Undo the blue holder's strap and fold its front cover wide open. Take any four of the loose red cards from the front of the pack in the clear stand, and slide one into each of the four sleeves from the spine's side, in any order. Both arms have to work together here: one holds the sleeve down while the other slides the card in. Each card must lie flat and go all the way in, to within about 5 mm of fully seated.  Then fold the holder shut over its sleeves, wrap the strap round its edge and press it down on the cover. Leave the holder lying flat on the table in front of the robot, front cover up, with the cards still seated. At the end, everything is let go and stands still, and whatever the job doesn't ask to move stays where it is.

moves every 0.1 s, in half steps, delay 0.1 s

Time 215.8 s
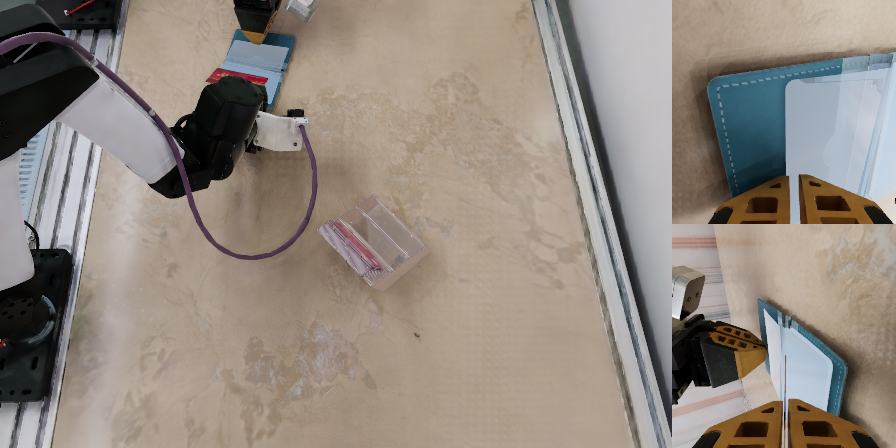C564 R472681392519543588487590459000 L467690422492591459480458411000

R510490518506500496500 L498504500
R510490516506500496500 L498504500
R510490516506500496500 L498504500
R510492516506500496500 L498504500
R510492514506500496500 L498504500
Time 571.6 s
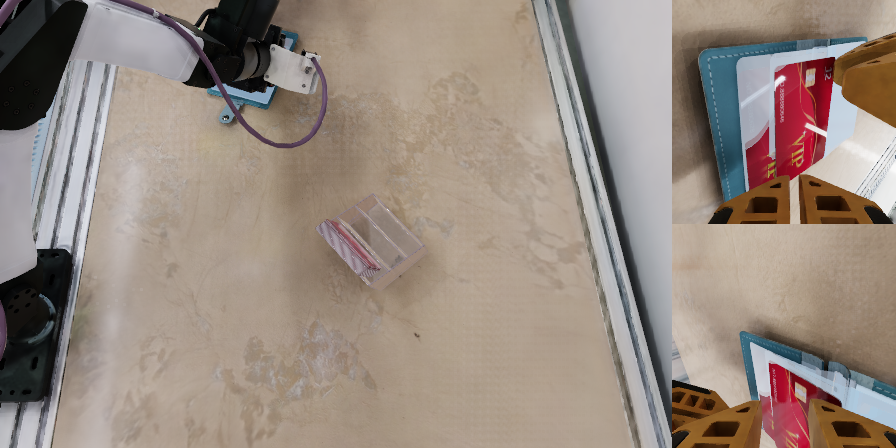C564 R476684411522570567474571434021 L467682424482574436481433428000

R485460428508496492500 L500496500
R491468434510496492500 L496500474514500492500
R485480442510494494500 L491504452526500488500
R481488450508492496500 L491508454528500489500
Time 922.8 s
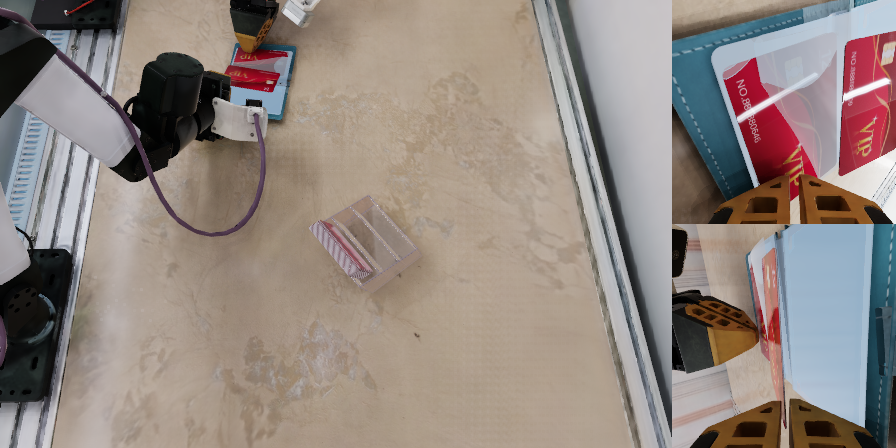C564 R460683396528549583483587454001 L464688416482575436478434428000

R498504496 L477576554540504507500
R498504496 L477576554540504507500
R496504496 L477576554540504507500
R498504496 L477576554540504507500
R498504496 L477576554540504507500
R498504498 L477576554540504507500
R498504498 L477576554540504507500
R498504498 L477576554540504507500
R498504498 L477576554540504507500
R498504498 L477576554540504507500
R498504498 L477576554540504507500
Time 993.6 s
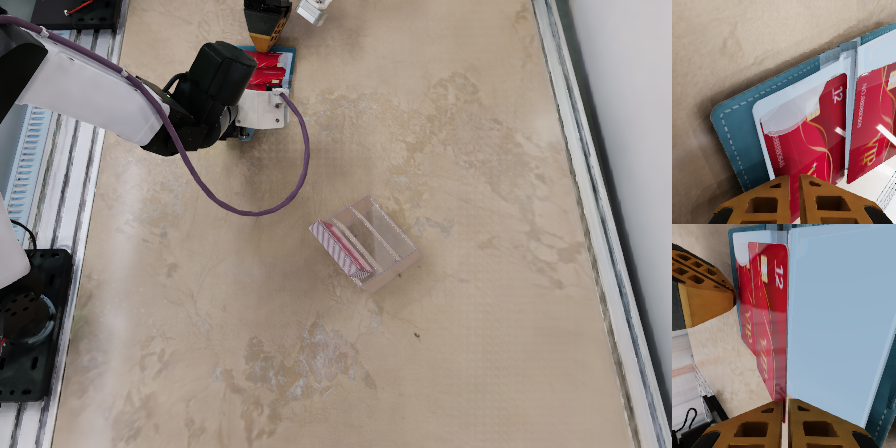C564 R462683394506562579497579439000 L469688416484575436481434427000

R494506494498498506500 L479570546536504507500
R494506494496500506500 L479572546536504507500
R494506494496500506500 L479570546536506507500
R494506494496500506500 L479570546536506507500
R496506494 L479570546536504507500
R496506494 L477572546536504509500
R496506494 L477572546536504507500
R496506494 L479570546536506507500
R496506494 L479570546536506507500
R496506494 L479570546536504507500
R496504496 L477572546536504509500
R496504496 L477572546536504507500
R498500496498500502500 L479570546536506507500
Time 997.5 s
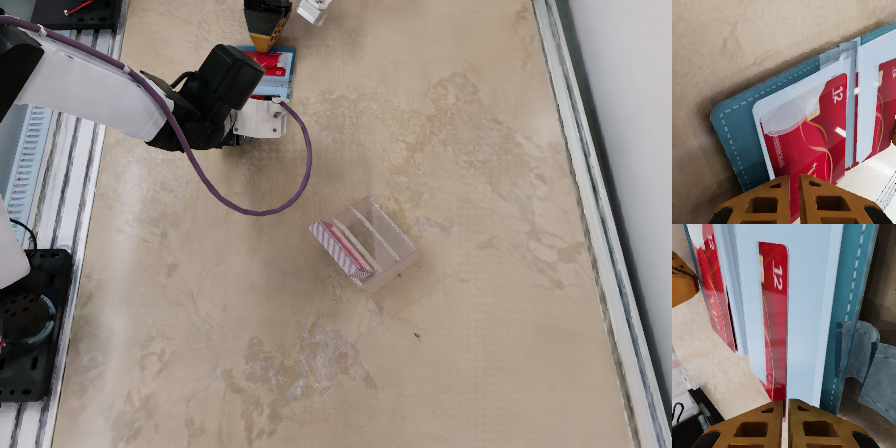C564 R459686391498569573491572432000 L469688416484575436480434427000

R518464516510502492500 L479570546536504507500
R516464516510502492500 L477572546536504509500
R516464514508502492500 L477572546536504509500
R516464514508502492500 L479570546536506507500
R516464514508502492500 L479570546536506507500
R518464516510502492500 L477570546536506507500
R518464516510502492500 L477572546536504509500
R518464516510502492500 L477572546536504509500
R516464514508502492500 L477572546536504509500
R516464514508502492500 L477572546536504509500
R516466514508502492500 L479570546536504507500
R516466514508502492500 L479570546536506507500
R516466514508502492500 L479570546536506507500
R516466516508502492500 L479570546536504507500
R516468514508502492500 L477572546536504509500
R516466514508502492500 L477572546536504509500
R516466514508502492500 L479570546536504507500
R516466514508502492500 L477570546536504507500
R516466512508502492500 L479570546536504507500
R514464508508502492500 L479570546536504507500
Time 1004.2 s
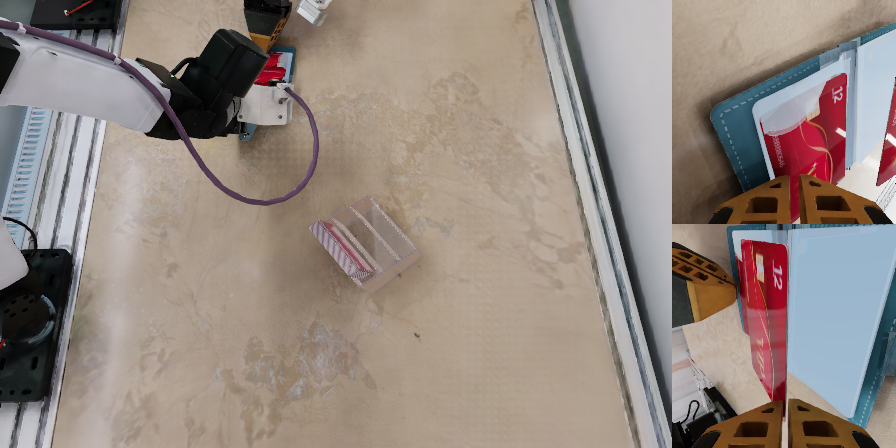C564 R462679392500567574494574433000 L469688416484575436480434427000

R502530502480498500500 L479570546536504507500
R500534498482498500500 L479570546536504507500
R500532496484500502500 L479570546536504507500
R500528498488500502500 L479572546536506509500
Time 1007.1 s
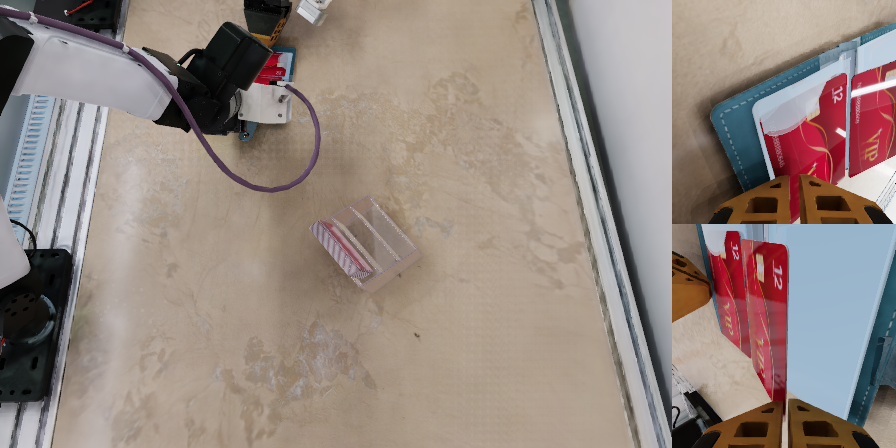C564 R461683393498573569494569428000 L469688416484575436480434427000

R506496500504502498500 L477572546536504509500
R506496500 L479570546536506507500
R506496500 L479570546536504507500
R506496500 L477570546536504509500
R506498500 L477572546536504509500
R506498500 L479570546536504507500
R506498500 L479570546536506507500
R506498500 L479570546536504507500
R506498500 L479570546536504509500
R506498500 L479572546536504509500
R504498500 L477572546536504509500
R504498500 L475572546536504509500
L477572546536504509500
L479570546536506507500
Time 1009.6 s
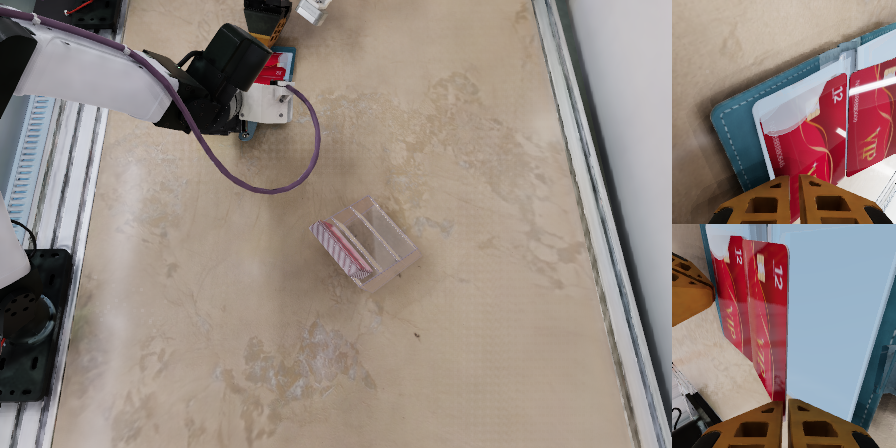C564 R462683393499572570494570428000 L469688416484575436480434427000

R500502496500500500500 L479570546536504507500
L479570546536504507500
L479570546536504507500
L479570546536504507500
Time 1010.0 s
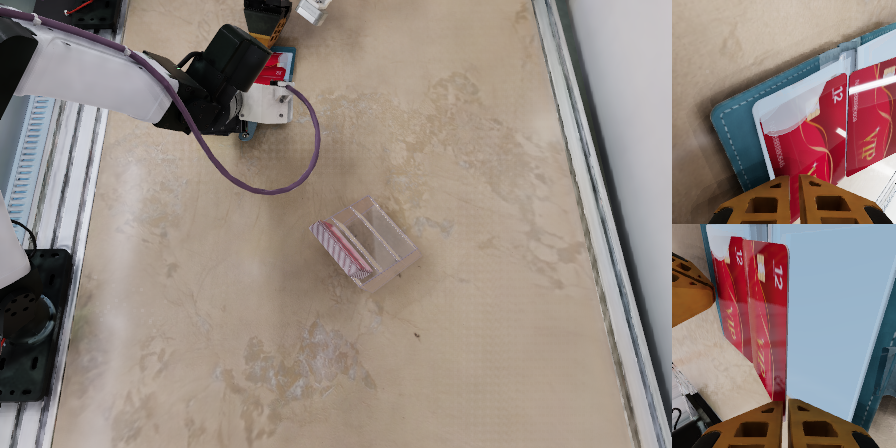C564 R462684393499571570495570429000 L469688416484575436480434427000

L479572546536504509500
L479570546536504507500
L479570546536506507500
L477572546536504509500
L479570546536504507500
L477572546536504509500
L479570546536504507500
L479570546536506507500
L479572546536506509500
L479570546536504507500
L475572546536504509500
L475572546536504509500
L479570546536504507500
R496500500 L479572546536504509500
R496502502 L479570546536504507500
R496502504 L479570546536504507500
R496502506 L477572546536506509500
R494502508498498502500 L479572546536504509500
R496502508 L477572546536504509500
R496502508 L475572546536504509500
R496502510 L477572546536504509500
R496502510 L479570546536504507500
R498502510 L479570546536504507500
R498502510 L479570546536504509500
R498502510 L479570546536504507500
R496502510 L477572546536504509500
R498502510 L477572546536504509500
R498500510 L479570546536504509500
R498500510 L479570546536506507500
R498500510 L477572546536504509500
R500500510 L475572546536504509500
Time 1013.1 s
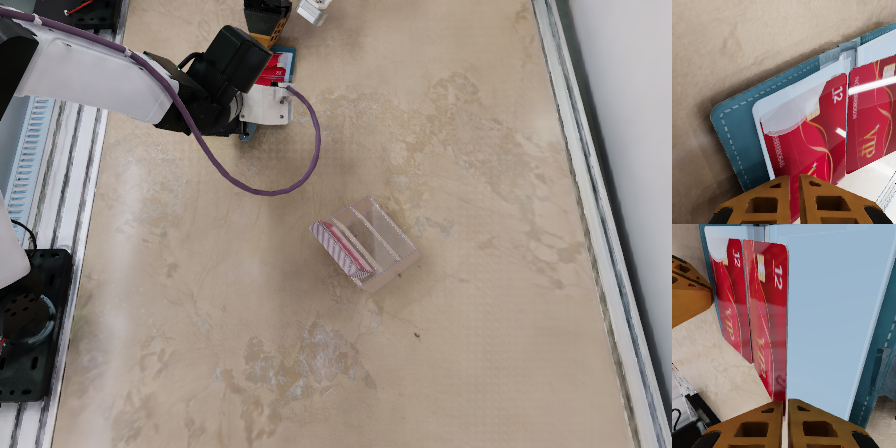C564 R462684393499571570494570429000 L469688416484575436480434427000

R500500510 L477572546536504509500
R500500510 L477572546536504509500
R500500510 L479570546536506507500
R500500510 L477572546536504509500
R500500508 L477572546536504509500
R500500506 L477572546536504509500
R500500506 L479570546536504507500
R500500506 L479570546536504507500
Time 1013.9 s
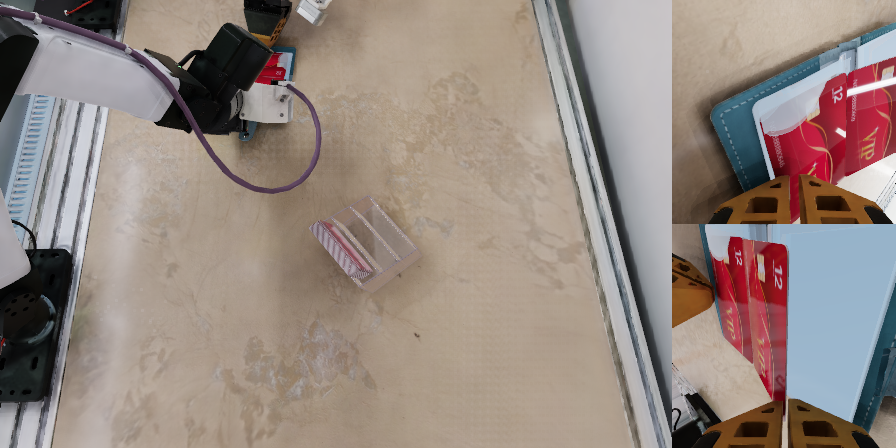C564 R462684393499572570494569428000 L469688416484575436480434427000

R500500506 L479570546536506507500
R500500506 L479570546536504509500
R502500506 L479570546536504507500
R502500506 L477572546536504509500
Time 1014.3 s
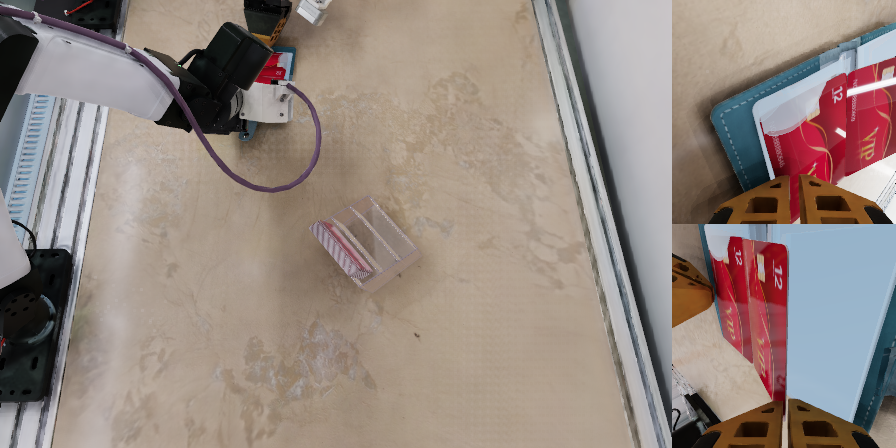C564 R462684393499572569494569428000 L469688416484575436480434427000

R498500498500498500500 L477572546536504509500
R494500494 L479570546536504507500
R494500494 L477572546536504509500
R492500490500498502500 L479570546536506507500
R492500486 L479570546536504507500
R492500484 L477572546536504509500
R490500482 L477572546536504509500
R490500482 L479570546536504507500
R490500482 L479570546536504507500
R494500484 L479570546536506509500
R498498488500500500500 L479570546536504509500
R498498488 L477572546536504509500
R498498488 L475572546536504509500
R498498488 L475572546536504509500
R498498488 L477572546536504509500
R498498488 L479570546536504507500
R498498488 L479570546536504507500
R498498488 L479570546536504507500
R498498490 L479570546536506509500
R496498490 L479570546536504509500
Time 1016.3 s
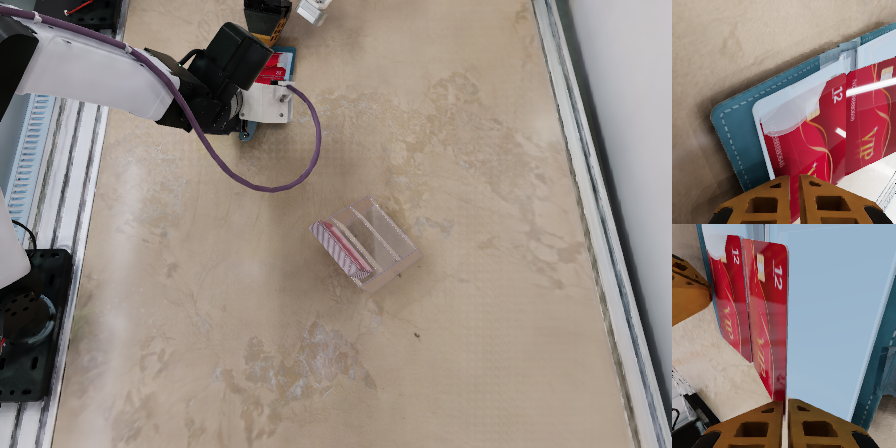C564 R461684393498572569494569428000 L469688416484575436480434427000

R498496494 L477572546536504509500
R500492496 L475572546536504509500
R502490498 L475572546536504509500
R502490498 L477572546536504509500
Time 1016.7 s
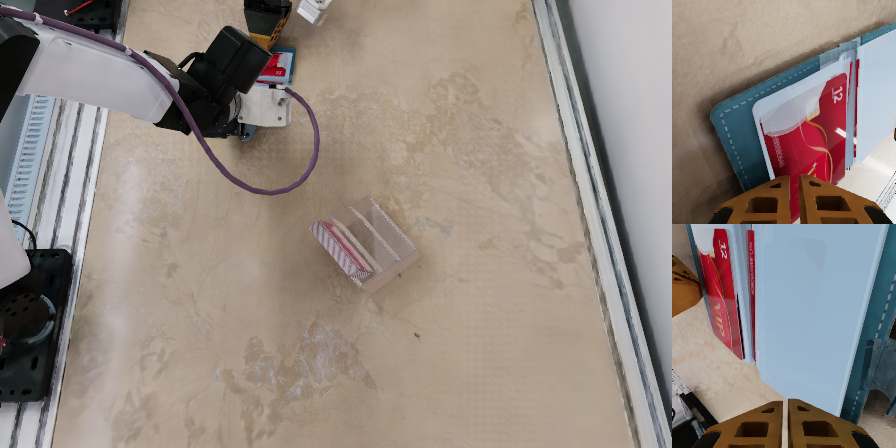C564 R461685392498573568494568427000 L469688416484575436480434427000

R502488498 L479570546536504507500
R502490498 L479570546536506507500
R502490498 L479572546536504509500
R502488498 L479572546536504509500
R502490498 L477572546536504509500
R502488498 L475572546536504509500
R502490498 L477572546536504509500
R502490498 L477570546536504509500
R502488498 L479570546536504509500
R502488498 L477572546536504509500
R502488498 L477572546536504509500
R502490498 L475572546536504509500
R502490498 L477572546536504509500
R502490498 L479570546536504507500
R502490498 L479570546536506507500
R502490498 L479570546536504507500
R502490498 L479570546536504509500
R500494498 L477572546536504509500
L477572546536504509500
L477572546536504509500
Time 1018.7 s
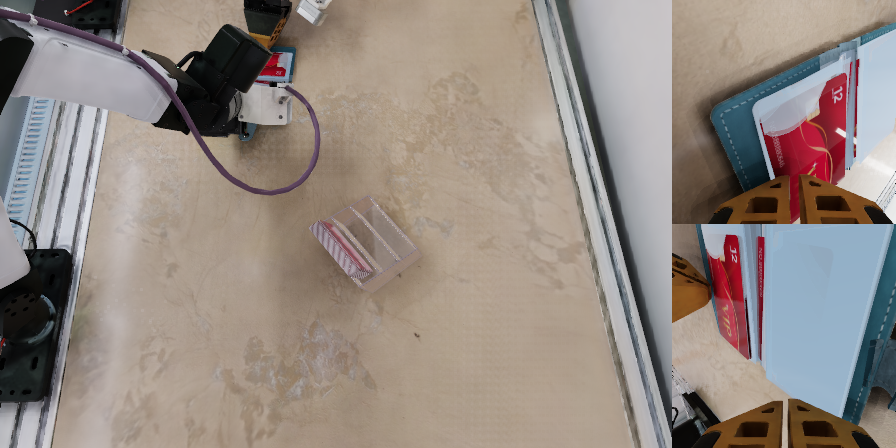C564 R461683392499572569495569428000 L469688416484575436480434427000

L479572546536504509500
L479570546536504507500
R498494502 L477572546536504509500
R498486502 L477572546536504509500
R500482502 L479570546536504507500
R502480504 L477572546536506509500
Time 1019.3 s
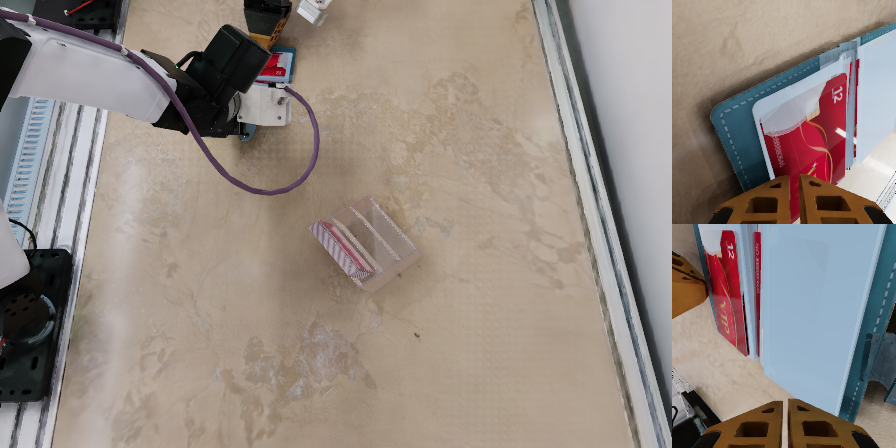C564 R461683392498573568494568427000 L469688416484575436480434427000

R502480504 L479570546536506507500
R504480506 L477572546536504509500
R506482508 L475572546536504509500
R508484510 L477572546536504509500
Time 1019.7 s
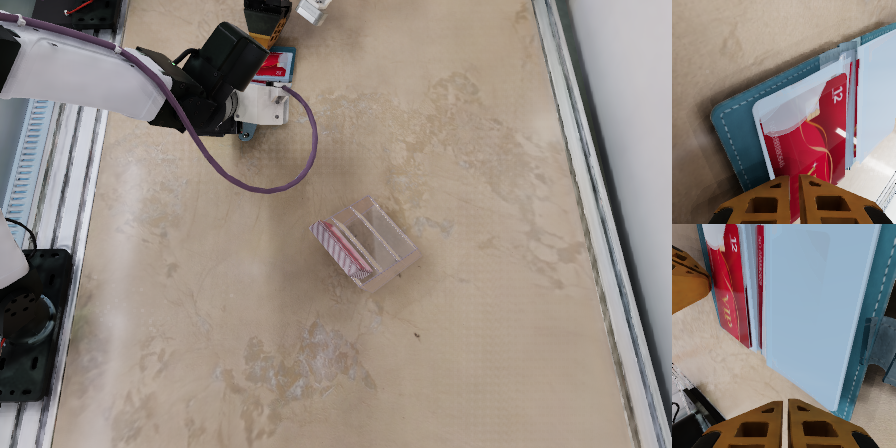C564 R460682391498573568494568427000 L469688416484575436480434427000

R508488510 L479570546536504509500
R510492510 L479570546536506507500
R510492510 L477572546536504509500
R510492510 L475572546536504509500
R510490510 L477572546536504509500
R508490512 L477572546536506509500
R508490512 L479570546536504507500
R510492512 L477572546536504509500
R508492510 L477572546536504509500
R508492510 L479570546536504507500
R508492510 L477572546536504509500
R508492512 L479570546536504507500
R510492512 L479570546536506507500
R510492510 L479570546536504509500
R508492510 L479570546536504509500
R508492510 L477572546536504509500
R510492510 L475572546536504509500
R510492510 L475572546536504509500
R508492510 L477572546536504509500
R510492510 L479570546536504507500
R508492510 L479570546536506507500
R510492510 L479570546536504507500
R510492510 L479572546536504509500
R510492510 L477570546536504509500
R510492510 L477570546536504509500
R510492510 L477572546536504509500
R508492510 L477572546536504509500
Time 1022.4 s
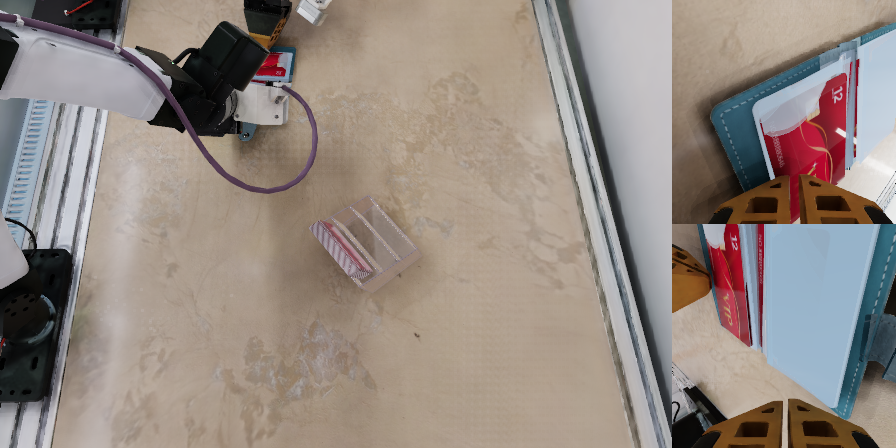C564 R460682391497573568494568427000 L469688416484575436480434427000

R506496508 L477572546536504509500
R504500504 L477572546536504509500
R502500504 L479570546536504507500
R502500504 L479570546536504507500
R502500504 L479570546536504507500
R502500504 L479570546536504509500
R502500504 L479570546536504509500
R502500504 L477572546536504509500
R502502504 L475572546536504509500
L475572546536504509500
L479572546536504507500
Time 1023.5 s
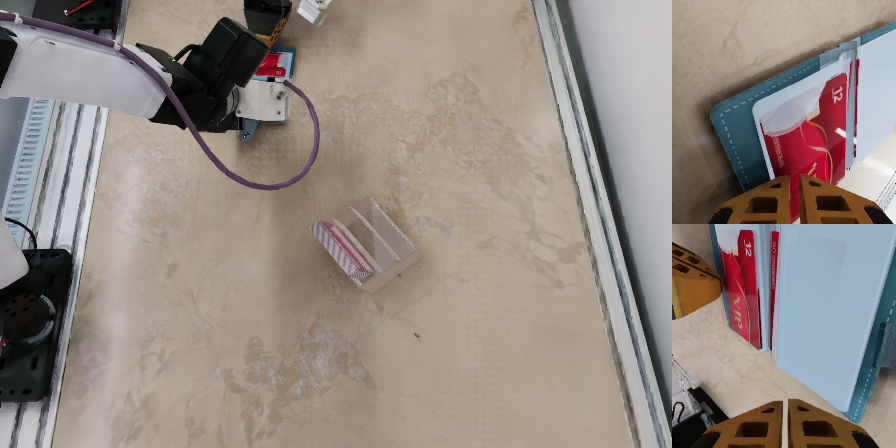C564 R461680392498572569495569428000 L469688416484575436480434427000

L479570546536504507500
L479570546536504507500
L479570546536504509500
R504508502486500500514 L479570546536504507500
R508512502472502499507 L477572546536504509500
R514516498458504499505 L477572546536504509500
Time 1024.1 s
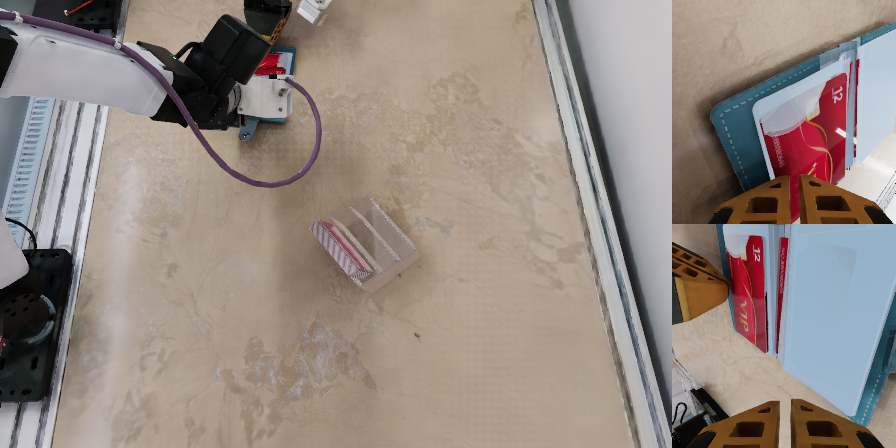C564 R462679393499572569495569428006 L469688416484575436480434427000

R504528486448506501500 L479570546536504507500
R496542474442508507505 L479570546536506507500
R495548464438510509505 L479570546536506507500
R495546462436510509506 L479570546536504509500
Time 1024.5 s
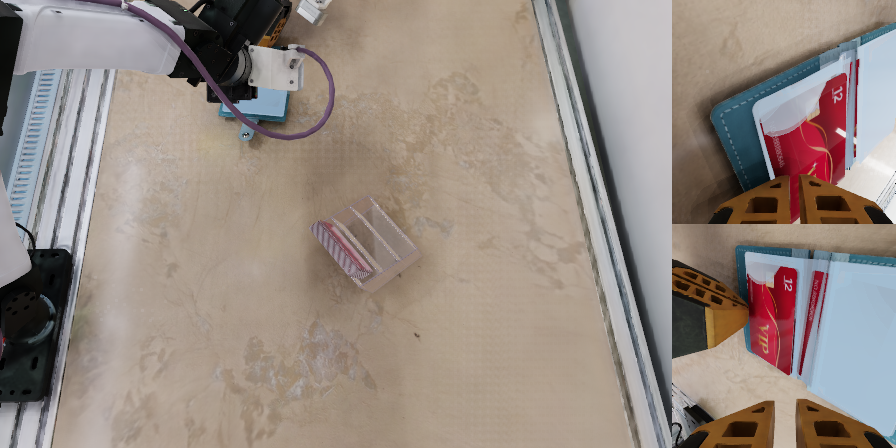C564 R466676398501581559496559419009 L469688416484575436480434427000

R495542460436510507500 L477572546536504509500
R493538458434510505506 L477572546536504509500
R493538454434510505500 L475572546536504509500
R493540450434512507505 L477572546536504509500
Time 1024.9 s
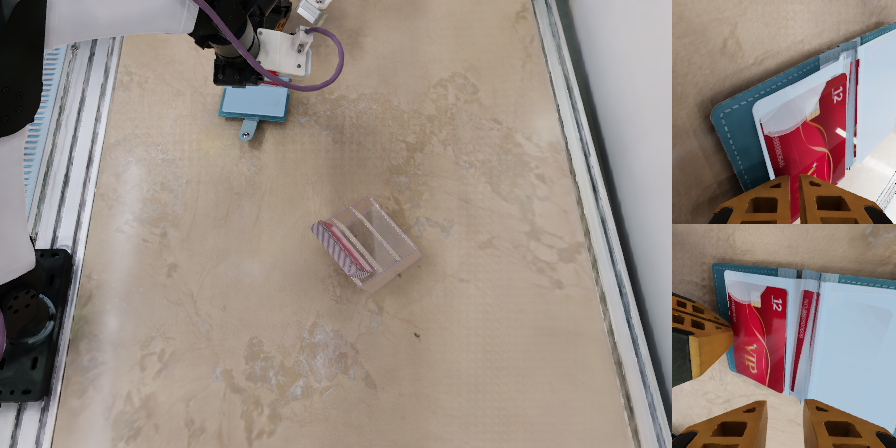C564 R469678400502591542495542409016 L469688416484575436480434427000

R493542448434512507500 L477572546536504509500
R493544446434510507500 L479570546536504507500
R489544442436508507500 L477570546536506509500
R483540440446508507500 L479570546536504507500
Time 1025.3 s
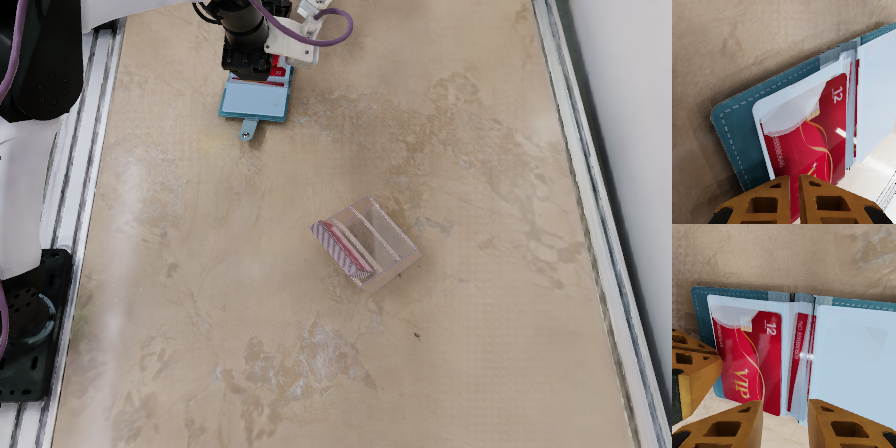C564 R472680402503597524493524403020 L469688416484575436480434427000

R483538438448506507500 L477572546536504509500
R485534442448506507500 L477572546536504509500
R491532450450506505500 L479570546536504509500
R483530448456504505500 L477572546536504509500
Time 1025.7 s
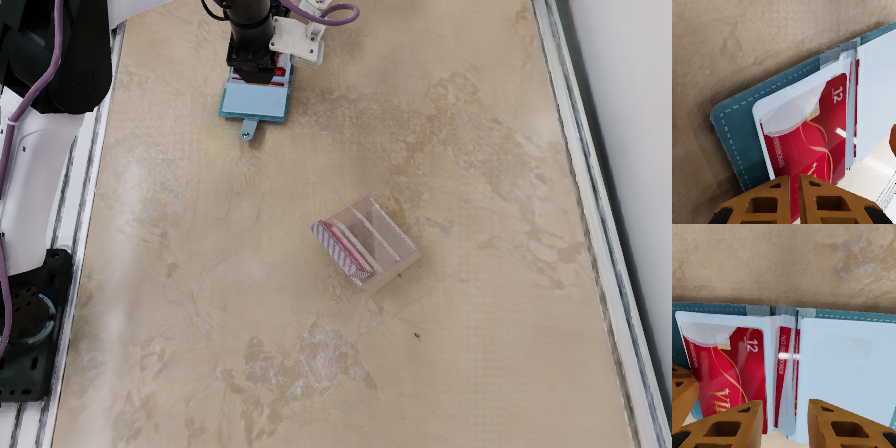C564 R473683401501599511491511401020 L469688416484575436480434427000

R477526442462504505500 L477572546536504509500
R477518446470504505500 L475572546536504509500
R483514456476504504500 L477572546536504509500
R485514458478504504500 L479570546536504509500
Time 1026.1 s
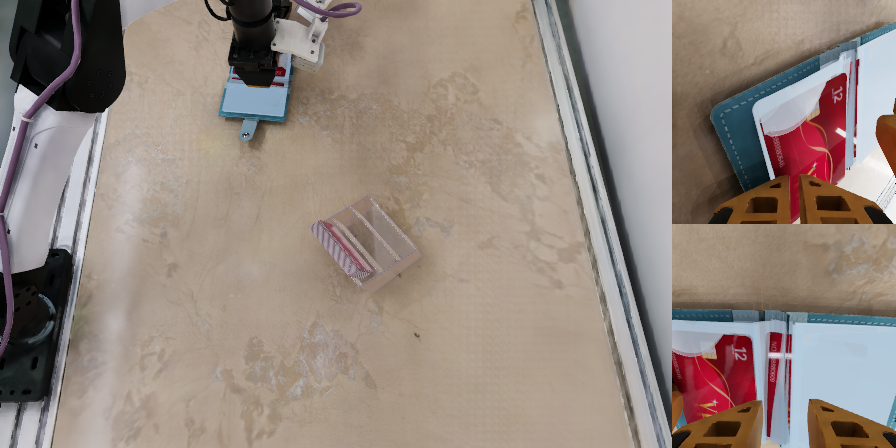C564 R473684400500600505491505401020 L469688416484575436480434427000

R485514458478504502500 L479570546536506509500
R485514458476504502500 L477572546536504509500
R485514458476504504500 L475572546536504509500
R485514458478504504500 L475572546536504509500
R485514458478504502500 L477572546536504509500
R485514458478504502500 L479570546536504509500
R485514458478504504500 L479570546536506509500
R485514458478504502500 L477572546536504509500
R485514458478504502500 L475572546536504509500
R485514458478504504500 L475572546536504509500
R485514458476504504500 L477572546536504509500
R485514458476504502500 L479570546536504507500
R485514458478504502500 L479570546536504509500
R485514458478504502500 L479570546536504507500
R485514458478504502500 L477570546536506509500
R485514458478504502500 L477572546536504509500
R485514458478504502500 L477572546536504509500
R483512460478502504500 L475572546536504509500
R485510468482502504500 L477572546536504509500
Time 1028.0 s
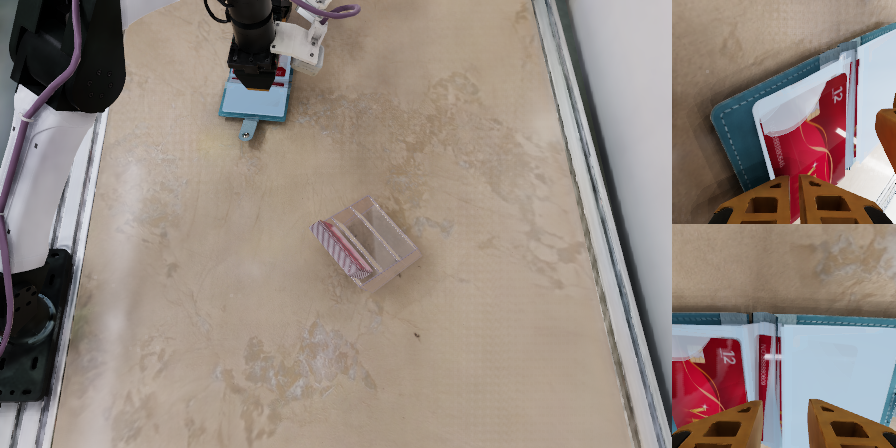C564 R473685398500600502490502400020 L469688416484575436480434427000

R488506480488500504500 L479570546536504509500
R492506486492500502500 L479570546536504507500
R492506488494500502500 L477572546536504509500
R494506490494500502500 L477572546536504509500
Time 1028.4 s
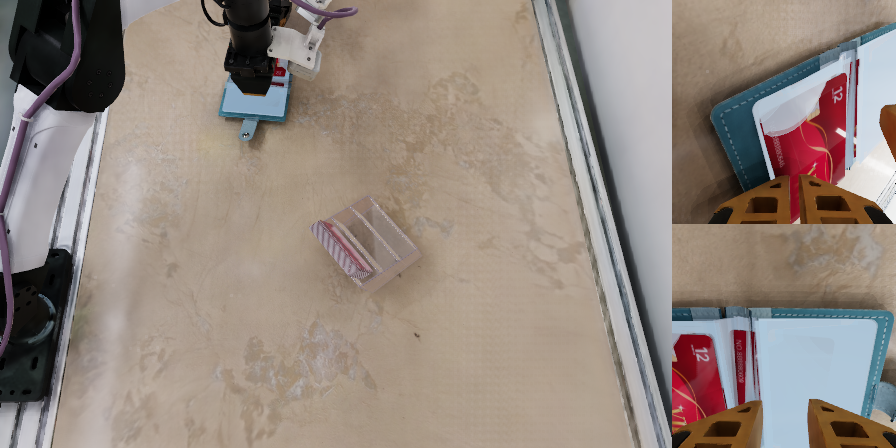C564 R472685396500600498490498401020 L469688416484575436480434427000

R494504490494500502500 L479570546536504507500
R494504492 L477570546536504509500
R494504492 L479570546536504507500
R494504492 L479572546536504509500
R494504492 L479570546536504509500
R494504492 L477570546536504509500
R494504494 L475572546536504509500
R496504494 L475572546536504509500
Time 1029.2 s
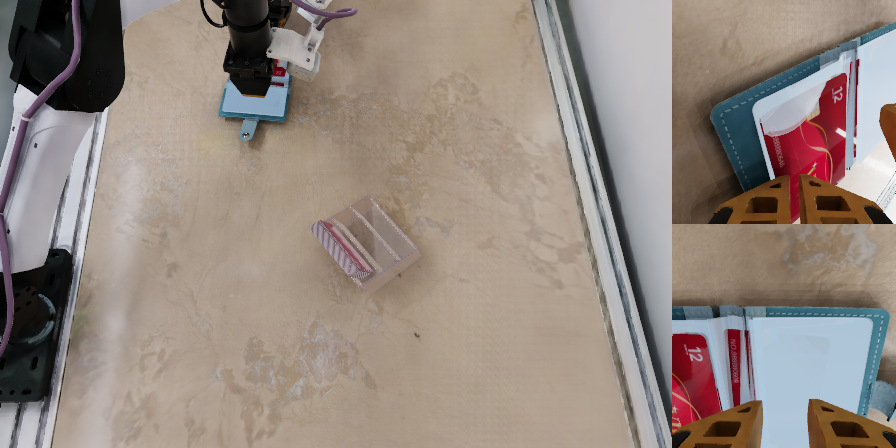C564 R471686395500600497490497401020 L469688416484575436480434427000

R498504496 L477572546536504509500
R500504498 L479570546536504509500
R500502498 L479570546536504507500
L477572546536504509500
L477572546536504509500
